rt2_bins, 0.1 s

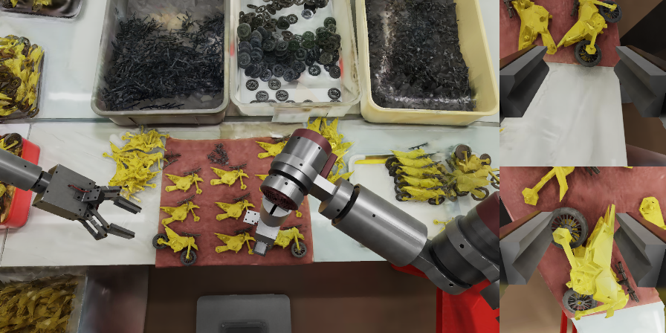R 358 -70 40, -6 2 -100, 93 -36 -7, 46. L 385 241 95, -27 -58 -77, -95 4 30, 51. Camera 282 -30 820, 31 -1 -95, -2 -100 0

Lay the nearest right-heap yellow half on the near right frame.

0 127 128 127 128 128 128 146 128 128 128 128 128 128 94
